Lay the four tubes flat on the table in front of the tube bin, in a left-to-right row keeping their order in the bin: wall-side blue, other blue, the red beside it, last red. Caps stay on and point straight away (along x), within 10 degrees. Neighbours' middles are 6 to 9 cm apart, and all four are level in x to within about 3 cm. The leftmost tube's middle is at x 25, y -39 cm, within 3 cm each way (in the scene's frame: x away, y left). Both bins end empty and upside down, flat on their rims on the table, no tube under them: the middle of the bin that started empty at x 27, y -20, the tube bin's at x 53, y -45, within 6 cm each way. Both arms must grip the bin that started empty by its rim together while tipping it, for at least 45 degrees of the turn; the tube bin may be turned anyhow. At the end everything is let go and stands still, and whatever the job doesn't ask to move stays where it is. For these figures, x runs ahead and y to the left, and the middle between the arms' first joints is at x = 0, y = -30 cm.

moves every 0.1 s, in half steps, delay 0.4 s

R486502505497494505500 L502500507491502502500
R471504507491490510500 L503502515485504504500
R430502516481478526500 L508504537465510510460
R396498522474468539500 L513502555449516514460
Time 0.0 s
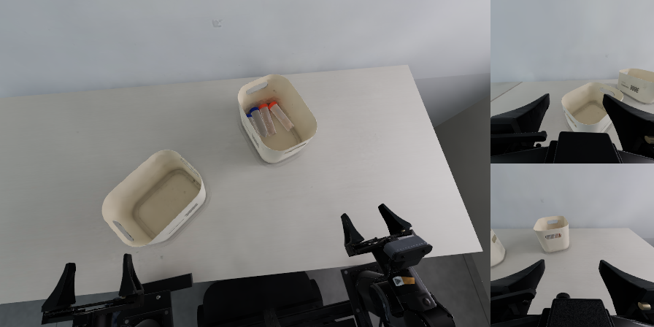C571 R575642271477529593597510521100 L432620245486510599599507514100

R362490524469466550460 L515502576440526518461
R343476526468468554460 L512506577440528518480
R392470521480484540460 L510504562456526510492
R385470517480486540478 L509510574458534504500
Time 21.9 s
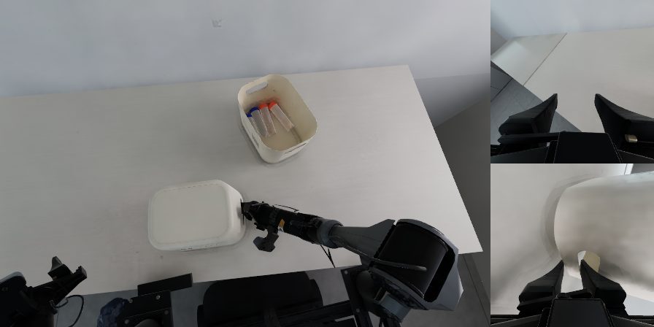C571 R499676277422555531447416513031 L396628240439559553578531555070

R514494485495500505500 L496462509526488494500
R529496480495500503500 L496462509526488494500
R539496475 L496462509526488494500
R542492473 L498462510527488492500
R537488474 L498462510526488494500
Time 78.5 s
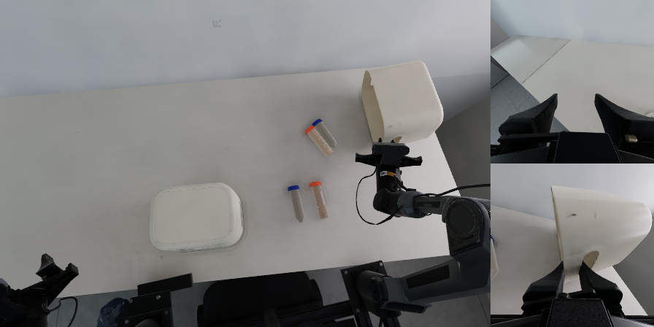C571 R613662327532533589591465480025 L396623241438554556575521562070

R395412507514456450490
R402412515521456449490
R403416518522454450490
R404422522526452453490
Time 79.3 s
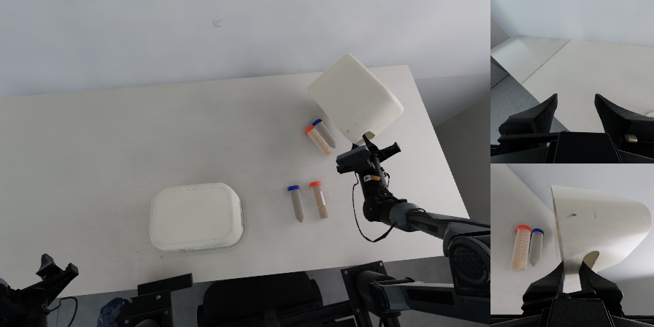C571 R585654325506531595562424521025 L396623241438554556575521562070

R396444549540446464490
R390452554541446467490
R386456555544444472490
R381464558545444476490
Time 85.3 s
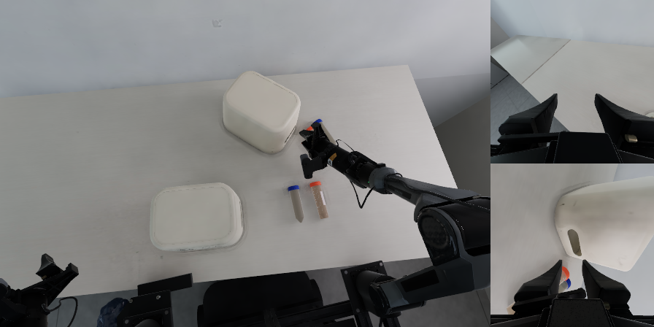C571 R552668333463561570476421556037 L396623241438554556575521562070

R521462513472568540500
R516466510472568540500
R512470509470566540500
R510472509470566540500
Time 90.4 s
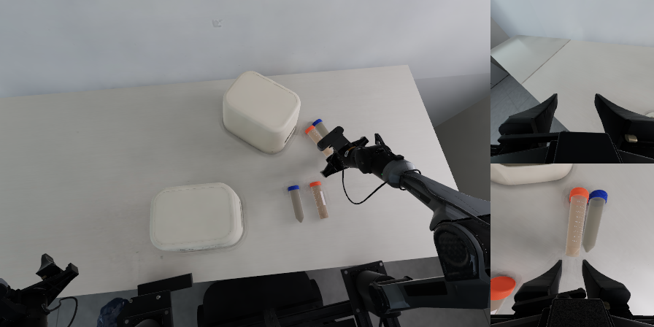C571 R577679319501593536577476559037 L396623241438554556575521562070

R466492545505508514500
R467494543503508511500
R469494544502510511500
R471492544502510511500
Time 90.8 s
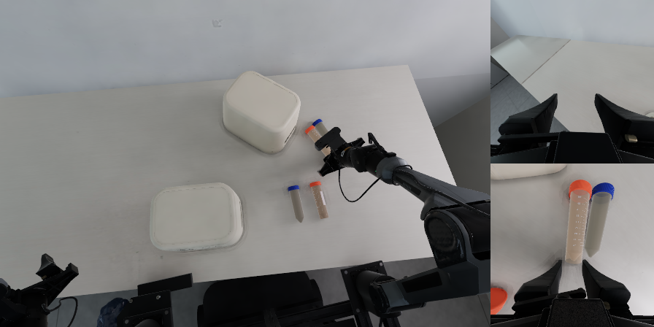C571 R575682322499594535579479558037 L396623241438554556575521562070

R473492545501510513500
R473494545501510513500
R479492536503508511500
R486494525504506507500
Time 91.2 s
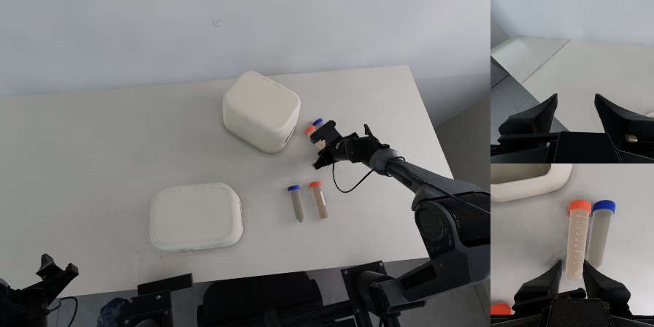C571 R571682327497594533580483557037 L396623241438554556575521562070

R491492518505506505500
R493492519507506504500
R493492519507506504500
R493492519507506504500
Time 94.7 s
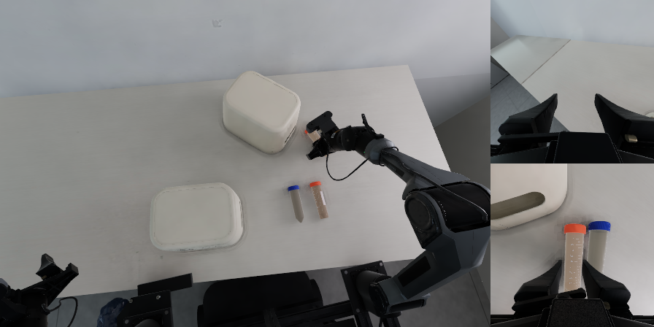C571 R568682332492594534584488553038 L396623241438554556575521562070

R501502496500500500490
R501502496500500500490
R501502496498500500490
R499502494498500500490
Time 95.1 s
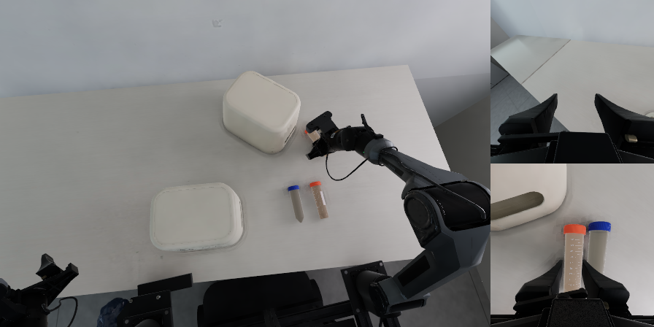C571 R568683333492594534584488553033 L396623241438554556575521562070

R499502494498500500495
R501502494499498498495
R501502494499498498495
R501502494499498498505
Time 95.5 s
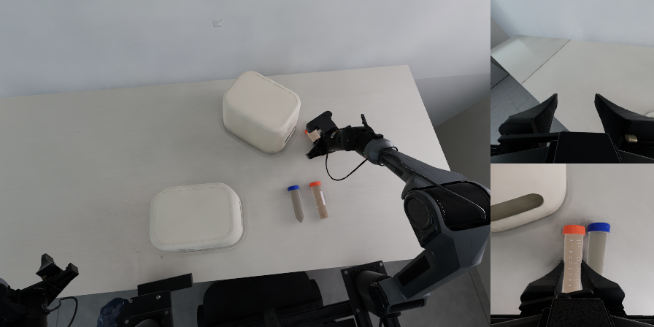C571 R568683333492594534584487553028 L396623241438554556575521562070

R502482490
R505460489
R505442487
R505432489
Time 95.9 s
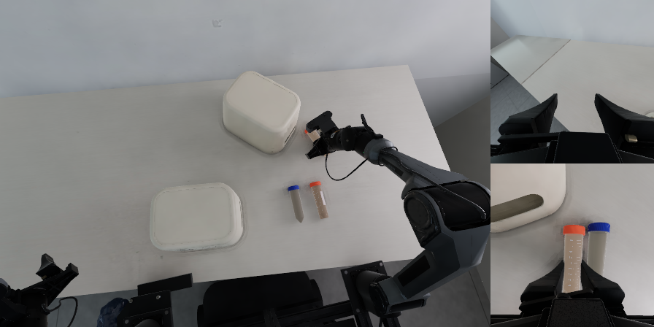C571 R567683333492594534584488552028 L396623241438554556575521562070

R504442493
R504456493
R503474495
R503484495
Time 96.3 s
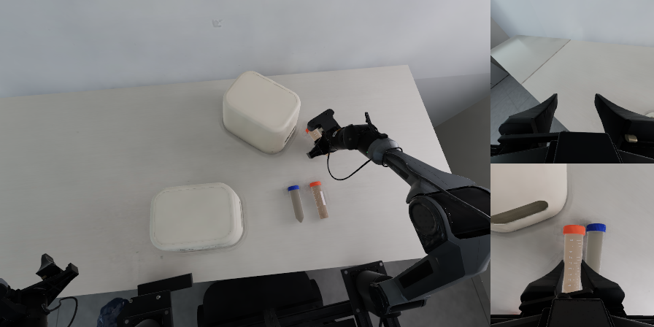C571 R567676332492594534584488553028 L396623241438554556575521562070

R503490495
R505490495
R503490497
R503492497
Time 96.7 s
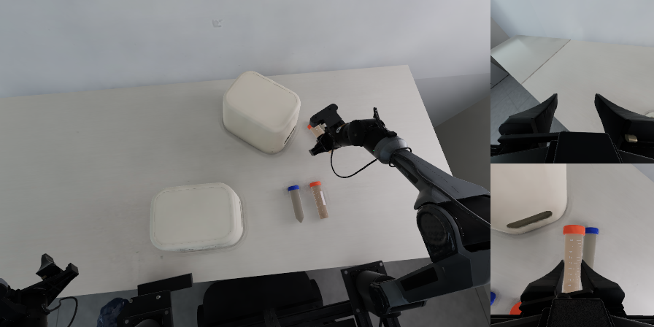C571 R567672332492594534584488553028 L396623241438554556575521562070

R503492497
R505492497
R505492497
R503492497
R503492497
R503492497
R505492497
R505492497
R503492497
R503494497
R503494497
R503494497
R503494497
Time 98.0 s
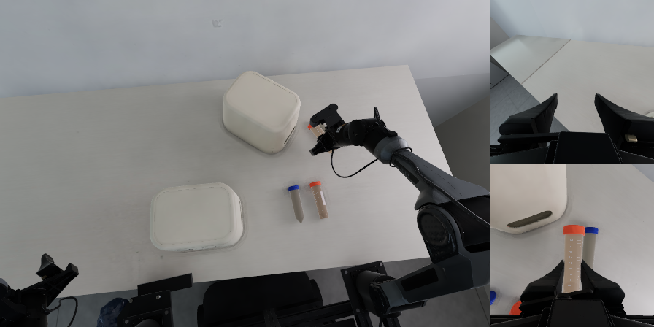C571 R567671331492594534584488553028 L396623241438554556575521562070

R503494497
R503494497
R503496497
R500496498
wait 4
R510500476501508502500
R516500452501516504500
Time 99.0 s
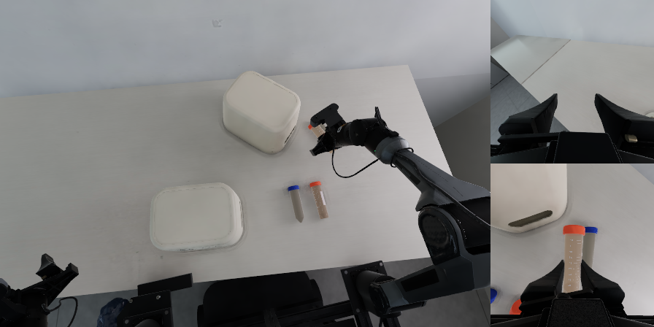C571 R568671331493594533584487553028 L396623241438554556575521562070

R528508410501526506500
R539516382499532506500
R545522365498532508500
R546524361498532508500
R543532364498530508500
R540538368498530508500
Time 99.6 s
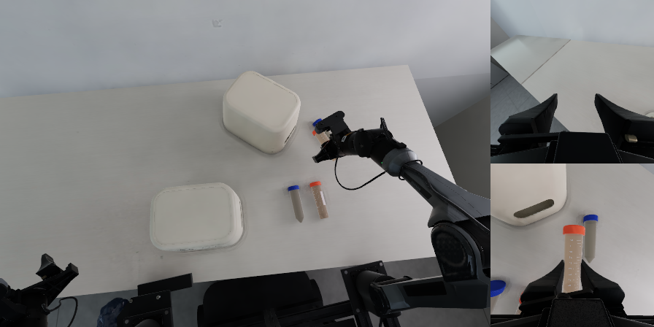C571 R571670319494594534589489544028 L396623241438554556575521562070

R532544393499524506500
R525546415499518504500
R516544450500512502500
R511540472500508500500
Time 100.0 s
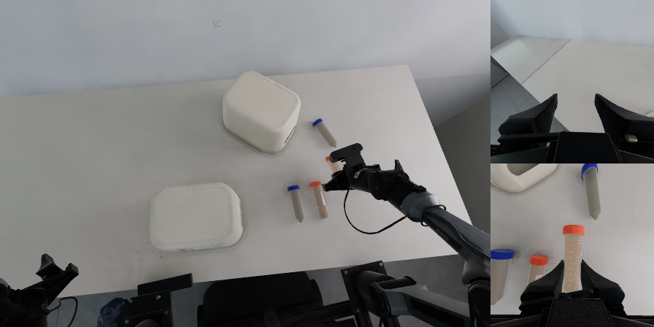C571 R577673296496594534596493529028 L396623241438554556575521562070

R507532487
R506528491
R502520490
R503516488
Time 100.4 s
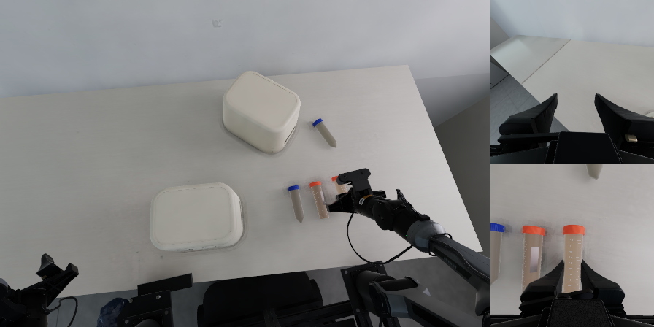C571 R580679286498594534598495521028 L396623241438554556575521562070

R503514488
R503514486
R503514486496500501519
R503514486496500501519
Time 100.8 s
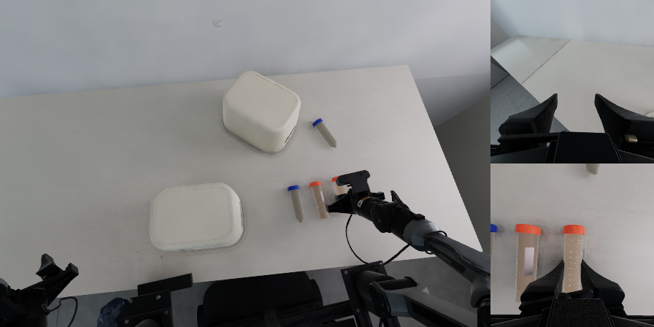C571 R581681286498594535598494520028 L396623241438554556575521562070

R503514486496500499511
R503514486
R503514486
R503514486
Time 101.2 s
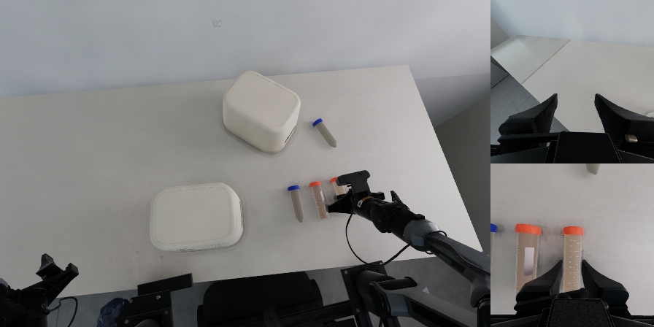C571 R580681286498594535598495521046 L396623241438554556575521562070

R503514486
R503514486
R501514486
R501514486
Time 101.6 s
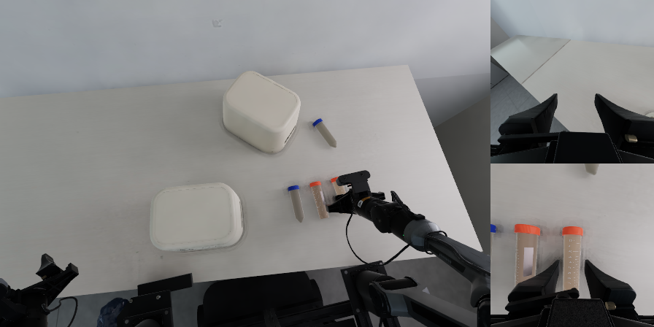C571 R581681286498594535598494520046 L396623241438554556575521562070

R501514486
R501514486
R501514486
R501514486
R503514486
R503514486
R501514486
R501514486
R501514486
R501514486
R501514486
R501514486
R501514486
R503514486
R503514486
R501514486
R501514486
R501514486
R501514486
R501514486
R501514486
R503508486
R503502486
R501480486
R501460488
R494434540498496501500
R488420590498492501500
R485418630500486502500
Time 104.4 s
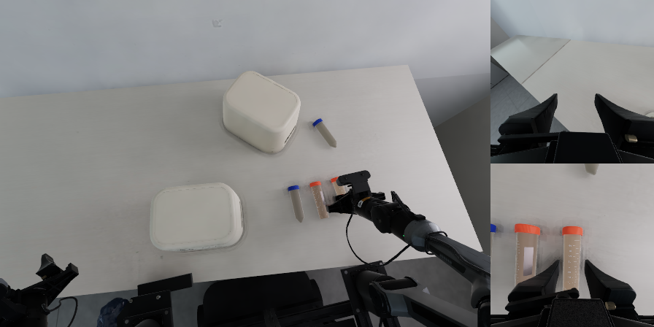C571 R581679285499594535598494520046 L396623241438554556575521562070

R484426642498484501500
R483448644493480502500
R482460644491476504500
R482484632491474504500
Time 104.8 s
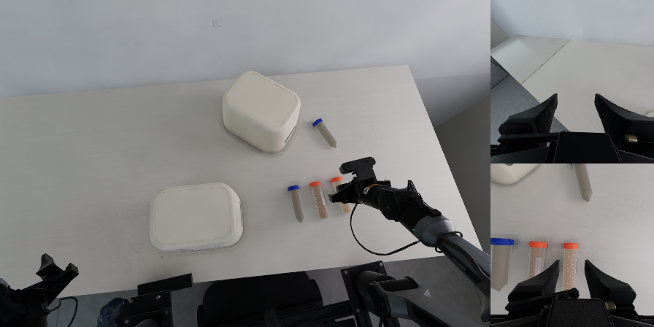C571 R579666299497593536597494524046 L396623241438554556575521562070

R483500619491474504500
R487518596491478504500
R491526578491480504500
R494530548493486504500
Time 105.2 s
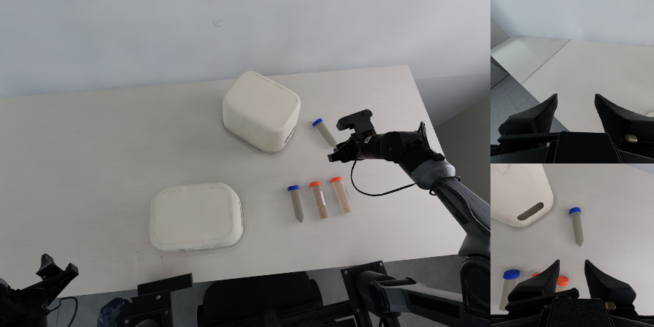C571 R576657324491593535593495536046 L396623241438554556575521562070

R497530528495490503500
R500524510495494503500
R501516504
R502512500
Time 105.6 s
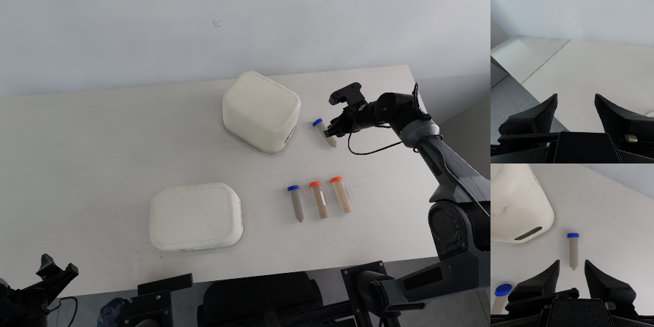C571 R574659339486594531588498547046 L396623241438554556575521562070

R502510499
R502512499
R502512499
R502510499
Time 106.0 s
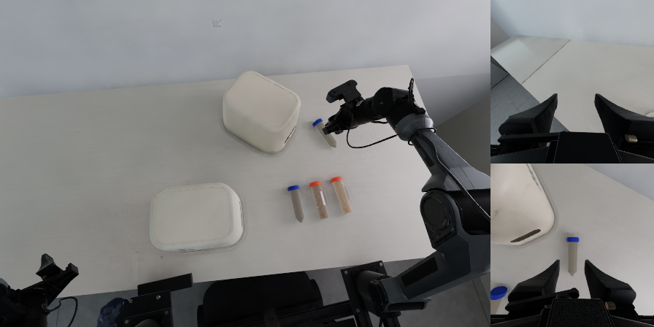C571 R573660341485594530587499549046 L396623241438554556575521562070

R502510499
R502512499
R502510499
R502510499
R502512499
R502512499
R502510499
R502510499
R502512499
R502512499
R502512499
R502510499
R502510499
R502510499
R502508499
R502508499
R502508499
R500508498
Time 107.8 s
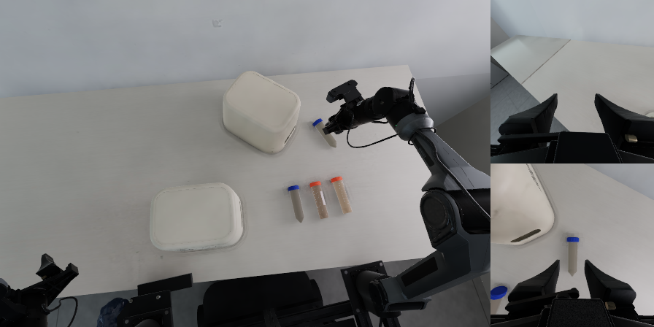C571 R573661341484594529587499549046 L396623241438554556575521562070

R502542500
R503576503
R503596503
R504600501
R504582501
R501566502
R502554500
R502550500
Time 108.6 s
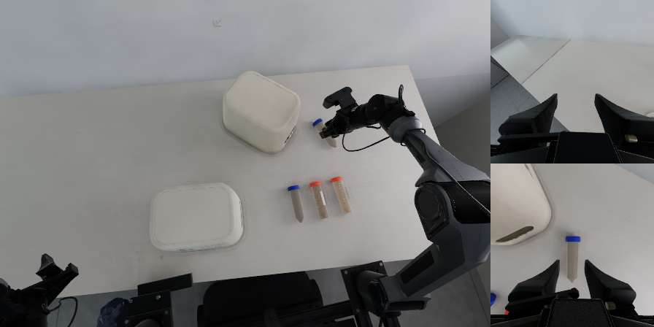C571 R574673341484595528587500549046 L396623241438554556575521562070

R502538499
R501528496
R501518494
R501514494
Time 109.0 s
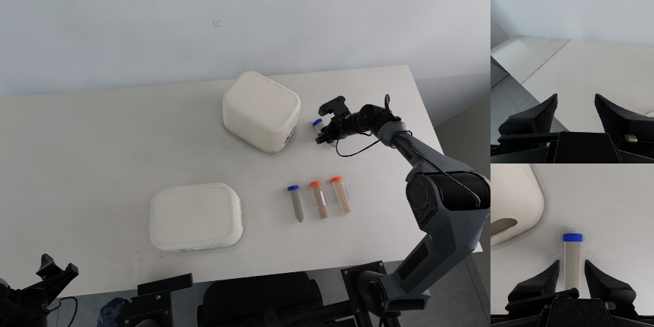C571 R574681342484594529587500549046 L396623241438554556575521562070

R501514494500500500495
R501512494500500500495
R501512494498500500490
R501512494498500500490
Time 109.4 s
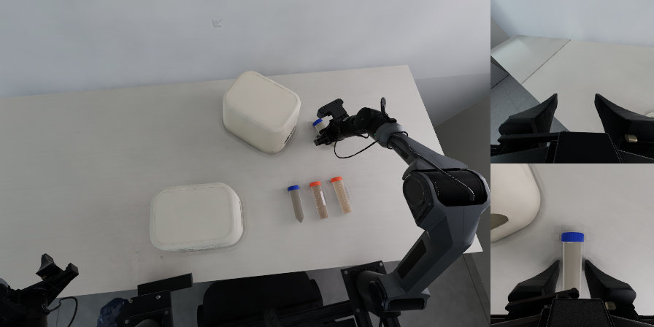C571 R574684342484594529587500549045 L396623241438554556575521562070

R502512492498502500490
R502512492498502500490
R504512493498500500490
R502512492498500500490
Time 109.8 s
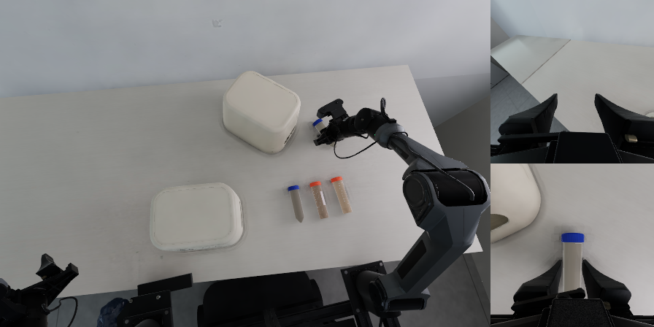C571 R573684342483594529587500549034 L396623241438554556575521562070

R502514492498500500495
R504512493498502500495
R502488492498502500495
R502464492498502500505
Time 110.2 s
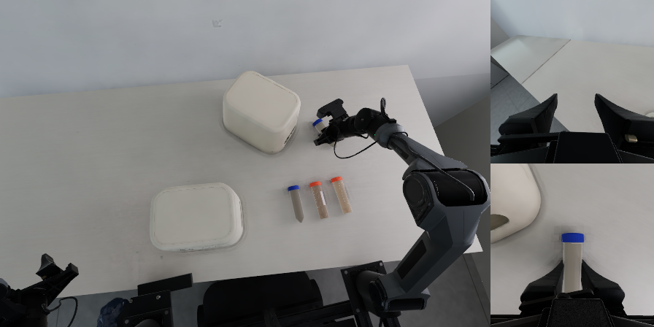C571 R573684342483594529587500549028 L396623241438554556575521562070

R502444490
R503428495
R504436499
R504450501
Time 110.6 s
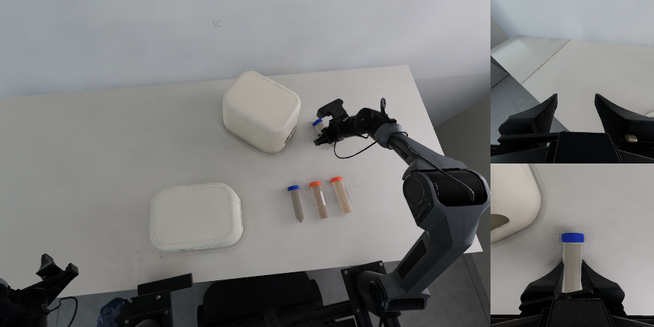C571 R573681341483594528587501549028 L396623241438554556575521562070

R504472499
R504486499
R504492499
R504492501
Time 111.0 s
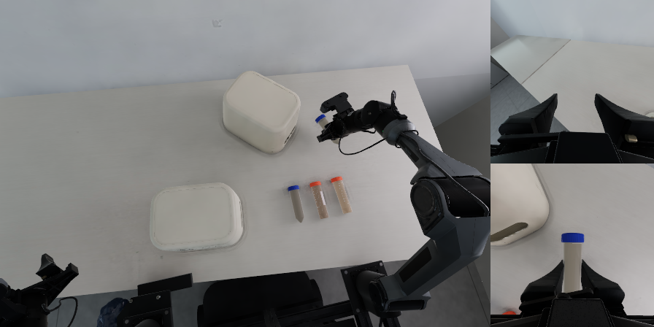C571 R573673341483594528587501549028 L396623241438554556575521562070

R504492501
R504492501
R504492501
R504492501
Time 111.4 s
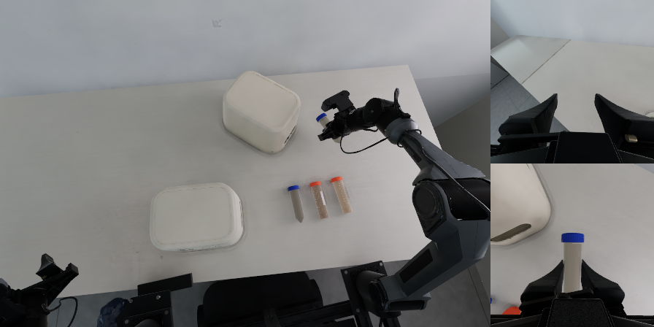C571 R573672341483595528587501549028 L396623241438554556575521562070

R504492501
R504494501
R504496501
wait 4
R481490483498504500500
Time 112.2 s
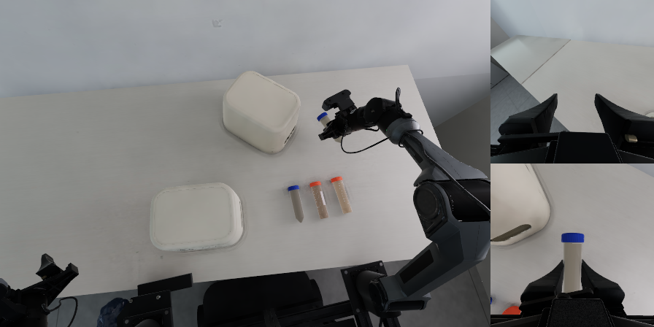C571 R574671341484594529587500549028 L396623241438554556575521562070

R463482464496508499500
R430474425495516497500
R400478393491520496500
R389488374491524496500
R389498374495526497500
R395512374498526500500
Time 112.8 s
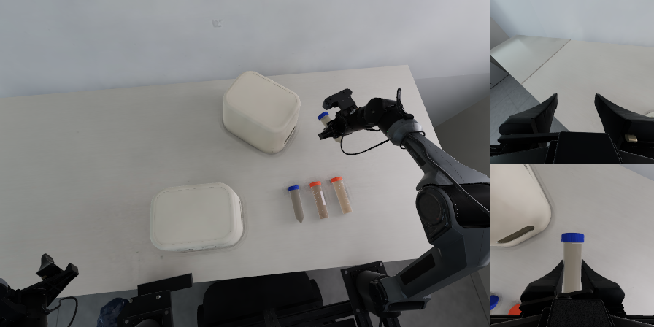C571 R568667334487595528590500543028 L396623241438554556575521562070

R397522372500524500500
R402534371501522502500
R406542370501520502500
R414550370503516505500
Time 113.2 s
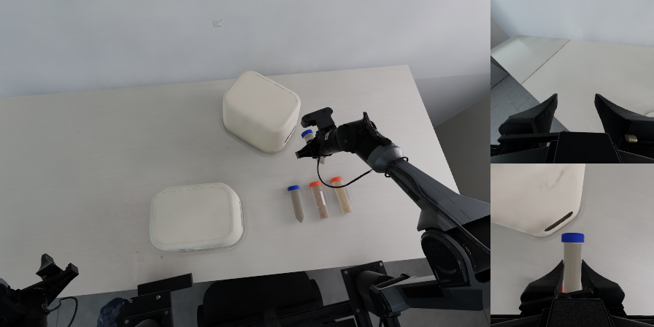C571 R552664316493596527595498532028 L396623241438554556575521562070

R419556369502512507500
R438558390502508507500
R454560411502506507500
R473558442
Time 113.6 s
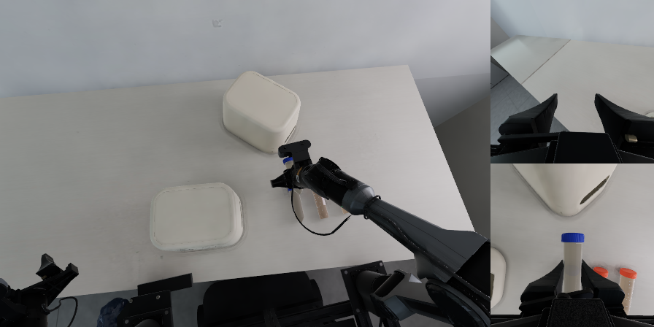C571 R534670292496596529598498520028 L396623241438554556575521562070

R487558462
R497546477
R502536484
R505526487
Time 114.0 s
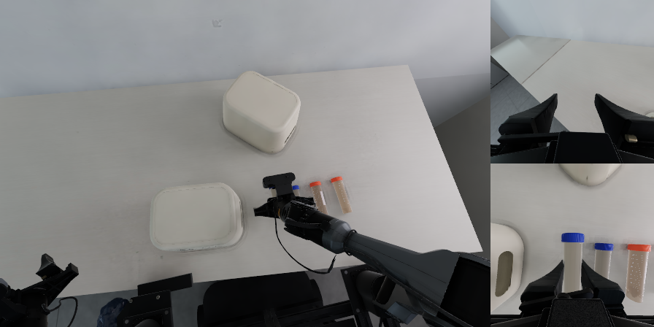C571 R526677279493595532599502516028 L396623241438554556575521562070

R507522489
R507520487
R507518487497498497500
R509518488497498497519
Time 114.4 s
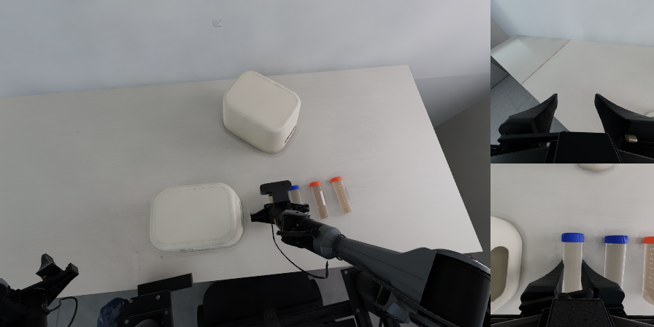C571 R525681279493594532599502515028 L396623241438554556575521562070

R509518488497496495519
R507516487497496495511
R507516487497496495500
R509516488497498495500
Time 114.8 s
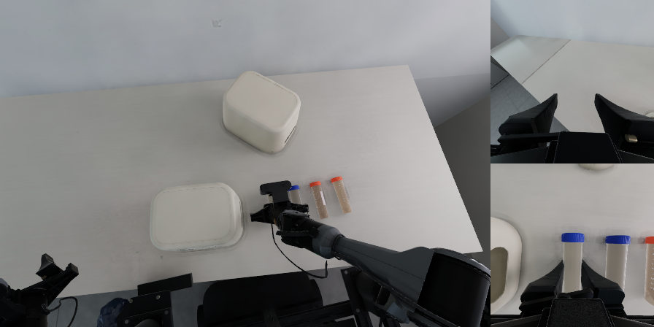C571 R525681279493594532599503515035 L396623241438554556575521562070

R509516488497498495500
R509516488495498495500
R509516488495496495500
R509516488497496495500
R507516487497496495500
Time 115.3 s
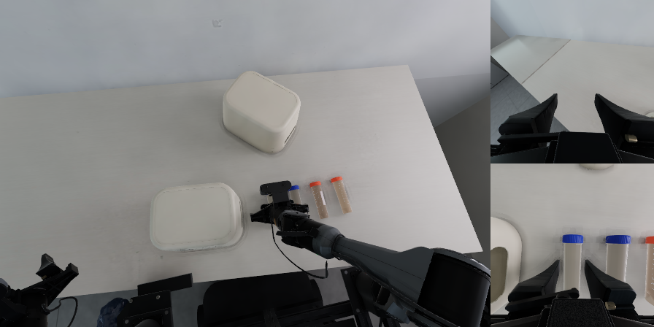C571 R525681279492594533599503515046 L396623241438554556575521562070

R507516487497498495500
R509516488497496495500
R509516490497496495500
R509516490497496495500
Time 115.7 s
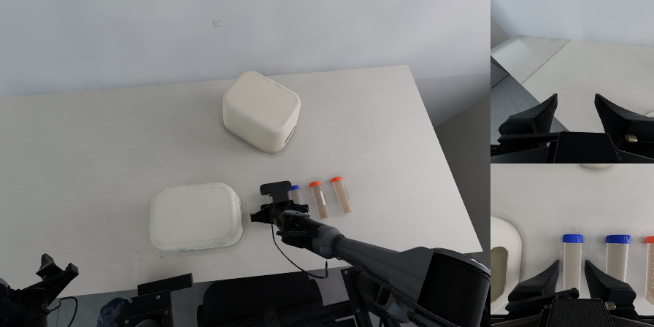C571 R525681279492594532599503515046 L396623241438554556575521562070

R509516488497496495500
R507516487497496495500
R507516487497496495500
R507516487497496495500
R509516488497496495500
R509516488497496495500
R509516490497496495500
R509516488497496495500
R507516487497496495500
R507516487497496495500
R509516488497496495500
R509516490497496495500
R509516488497496495500
R507516487497496495500
R507516487497496495500
R509516488497496495500
R509516488497498495500
R509510488495498495500
R509504488495498495500
R507484487497496495500
R505460489
R531428493505496497500
R557406495509494498500
R584402494513494497500
R603412490515494496500
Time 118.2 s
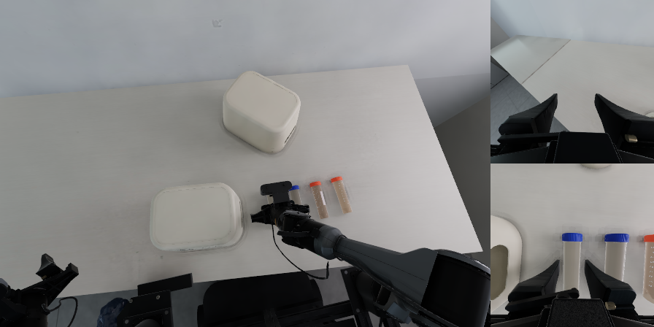C571 R526676278492594532599502516046 L396623241438554556575521562070

R604428488516494494500
R597440489516492494500
R579456490514492493500
R567466494512492493500
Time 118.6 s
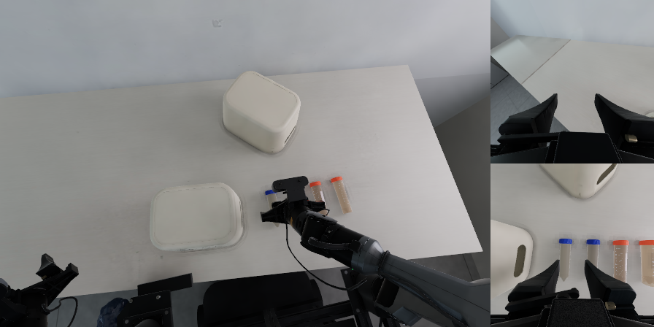C571 R535660279489591540598504518046 L396623241438554556575521562070

R549482493508494492500
R534494494504494493500
R520506495500496492500
R514510495499496494500
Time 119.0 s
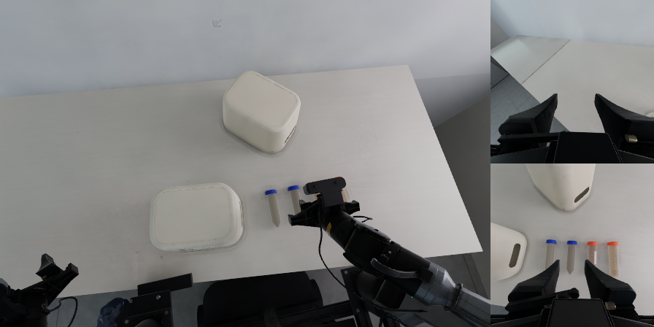C571 R549648278488586549598502520046 L396623241438554556575521562070

R510514494498498493500
R508514494498498493500
R507514496498496493500
R505512495497496495500
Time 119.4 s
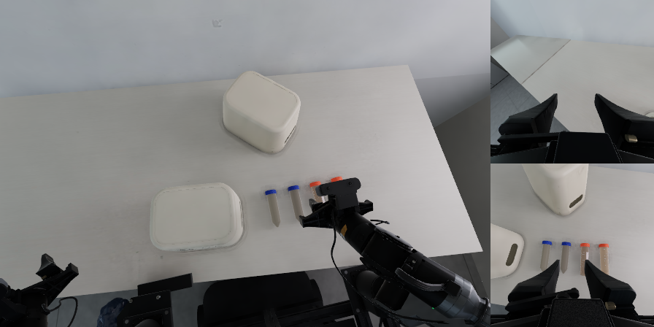C571 R551646278488585551598501521046 L396623241438554556575521562070

R505512495497496495500
R505514495
R503514495
R503512495
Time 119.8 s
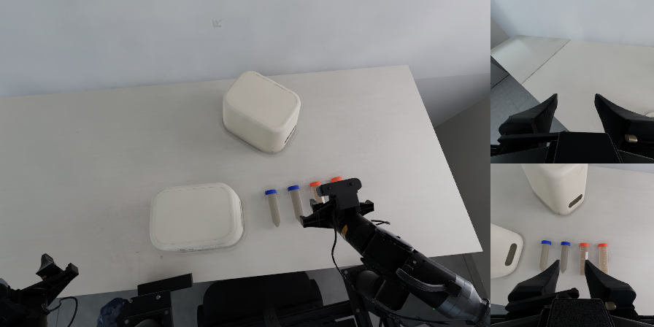C571 R552646278489585551598501521046 L396623241438554556575521562070

R502512492
R502514492
R502514492
R502514492
R502514492
R502514492
R501510494
R500508498
R498504500
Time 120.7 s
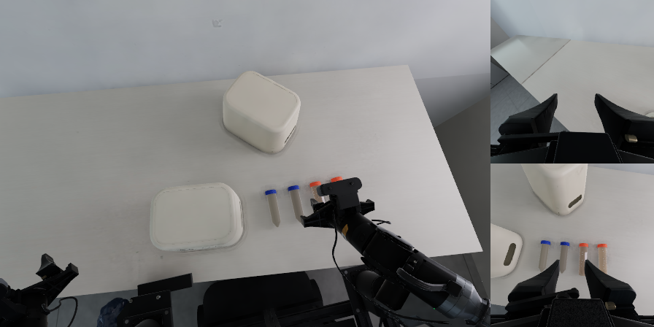C571 R552646278489585551598500521046 L396623241438554556575521562070

R498504500
R498504500
R498504500
R498504500
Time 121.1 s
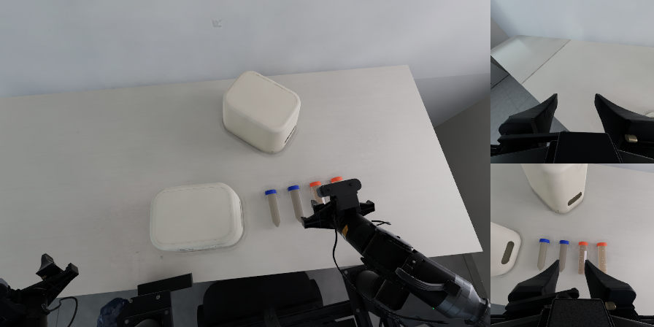C571 R553647278490586550598499522046 L396623241438554556575521562070

R498504500
R498504500
R498504500
R498504500
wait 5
